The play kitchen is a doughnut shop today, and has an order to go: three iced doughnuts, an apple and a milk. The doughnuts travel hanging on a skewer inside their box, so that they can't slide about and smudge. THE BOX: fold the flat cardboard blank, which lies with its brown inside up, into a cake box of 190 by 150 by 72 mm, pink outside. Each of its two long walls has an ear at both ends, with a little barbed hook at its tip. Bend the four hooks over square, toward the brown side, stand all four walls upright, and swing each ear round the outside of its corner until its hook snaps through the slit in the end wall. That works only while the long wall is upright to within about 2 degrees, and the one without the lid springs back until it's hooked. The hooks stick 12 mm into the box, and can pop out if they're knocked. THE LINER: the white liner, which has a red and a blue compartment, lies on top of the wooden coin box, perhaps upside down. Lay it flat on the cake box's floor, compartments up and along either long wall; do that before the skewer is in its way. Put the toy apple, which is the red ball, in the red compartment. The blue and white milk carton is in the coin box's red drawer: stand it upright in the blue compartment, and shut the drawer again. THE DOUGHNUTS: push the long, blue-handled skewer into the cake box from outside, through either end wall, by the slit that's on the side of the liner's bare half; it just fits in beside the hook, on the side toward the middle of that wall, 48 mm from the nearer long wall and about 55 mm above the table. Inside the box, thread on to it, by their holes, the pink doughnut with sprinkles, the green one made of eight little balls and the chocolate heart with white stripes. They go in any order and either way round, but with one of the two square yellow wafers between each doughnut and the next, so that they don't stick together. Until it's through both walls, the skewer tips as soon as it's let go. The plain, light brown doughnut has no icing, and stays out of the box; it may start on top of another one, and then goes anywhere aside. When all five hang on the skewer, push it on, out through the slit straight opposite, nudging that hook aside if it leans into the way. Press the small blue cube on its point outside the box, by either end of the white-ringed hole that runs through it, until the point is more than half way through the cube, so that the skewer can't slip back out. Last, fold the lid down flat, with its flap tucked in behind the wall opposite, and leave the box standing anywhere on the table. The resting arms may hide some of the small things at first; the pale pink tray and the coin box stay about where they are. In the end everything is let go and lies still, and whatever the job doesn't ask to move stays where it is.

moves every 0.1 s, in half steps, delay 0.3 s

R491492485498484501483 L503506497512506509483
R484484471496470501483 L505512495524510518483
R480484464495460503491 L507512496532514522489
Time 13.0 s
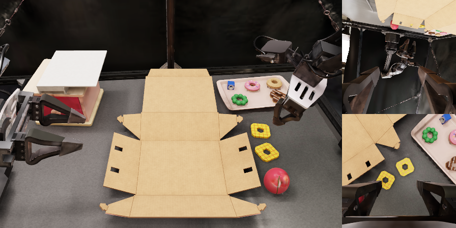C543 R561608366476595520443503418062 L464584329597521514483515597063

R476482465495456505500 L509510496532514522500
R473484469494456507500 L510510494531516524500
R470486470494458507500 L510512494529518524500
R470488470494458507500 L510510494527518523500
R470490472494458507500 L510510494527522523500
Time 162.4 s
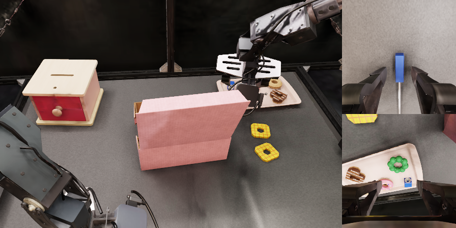C543 R547617404509590543598500481062 L462630295503600500492501600039

L485504501
L488502499
L492500500
L496500499
hold
hold
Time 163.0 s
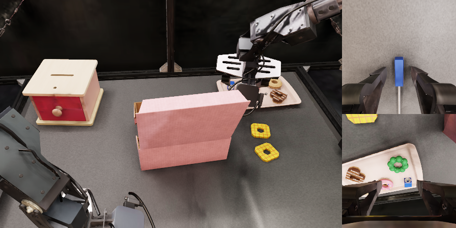C543 R547617404509590543598500481062 L460631295502600500492500600039

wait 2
L500498498500500500460
L500498498500500500460
L502498500498500500474
L502498500498500500487
L504498501500500498487
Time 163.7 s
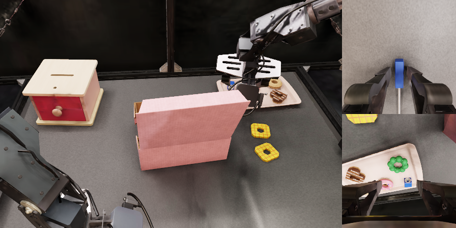C543 R547617404509590543598500481062 L459631295501600500492500600020

L502498500500502498487
L492478517500506498490
L482458531500508500490
L469462552500514500490
L459474566500516502490
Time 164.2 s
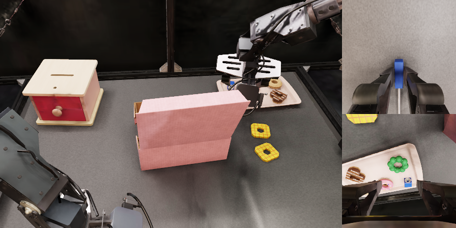C543 R547617404509590543598500481062 L459630295501600500492500600014

L457486568500518502490
L454490569501516502490
L452492569501516502490
L450490570501514502490
L450492570500512502490
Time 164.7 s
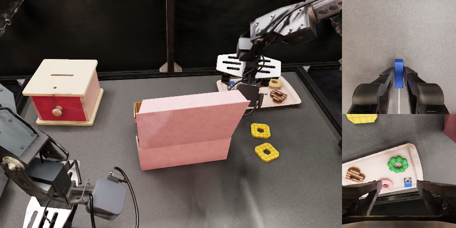C543 R547617404509590543598500481062 L452624306502600499506501600014

L450494570500510502490
L450494568500510502490
L446494567501508504490
L445496565501506504490
L445496565499504504490
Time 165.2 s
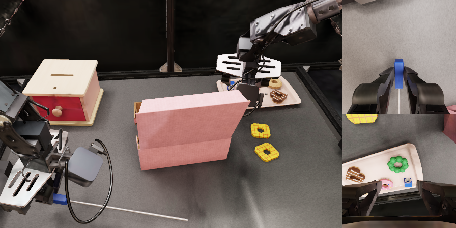C543 R547617404509590543598500481062 L442621321502600499518500598014

L445496565
L441498564
L440498559
L441498557497492503490
L437500555497488505490
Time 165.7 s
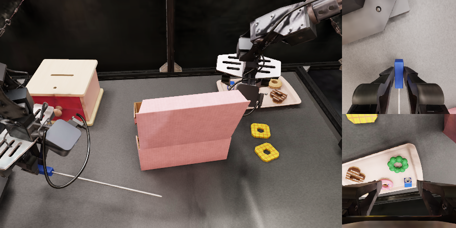C543 R547617404509590543598500481062 L431618336503600500524499597014

L440500551497486503490
L459502531497490503490
L467504527497484503490
L470504523495482503490
L465504526495478503490
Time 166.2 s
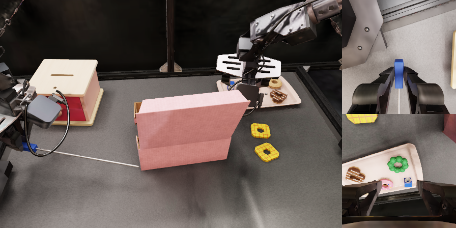C543 R547617404509590543598500481062 L418617349502600501519498598014

L470504523495480503490
L482504516496488501490
L492504517496484501490
L498504518496480501490
L499502520498476501490
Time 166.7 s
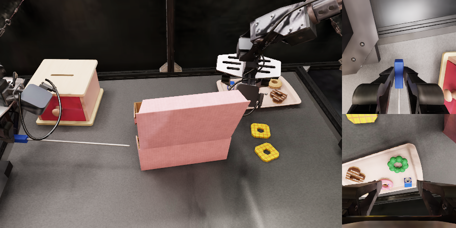C543 R547617404509590543598500481062 L412617354501600501507499600014

L504502517498478501490
L509504515498480501490
L513502514498482500490
L516502512498486500490
L511502507498492501490
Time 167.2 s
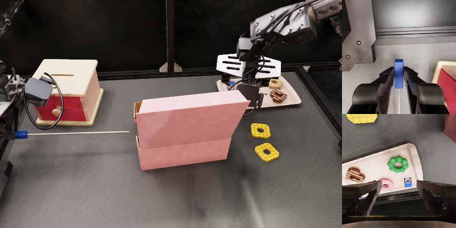C543 R547617404509590543598500481062 L411617357501600501493499600014

L509502504
L507502504
L505502503
L503502503
L503502503
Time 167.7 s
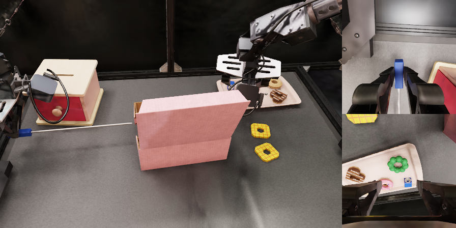C543 R547617404509590543598500481062 L412617358501600501486499599014

L503502503
hold
hold
hold
hold
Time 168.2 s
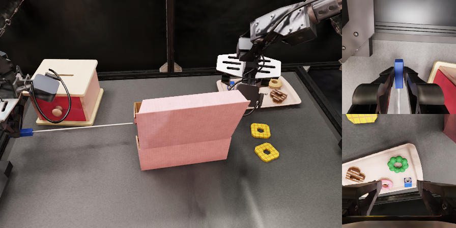C543 R547617404509590543598500481062 L413618359500600500486500599014

hold
L506498501500498498490
L508500500
L516500502
L522502503
L516500502
L516500502
